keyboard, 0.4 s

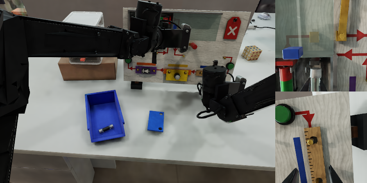R 278 388 515, 33 25 91, -1 97 -26, 37. L 85 243 568, 39 25 89, -2 97 -26, 11. Camera 483, 1 67 74, 100 -1 0

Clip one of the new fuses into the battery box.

L> d4 f2 w8 x11
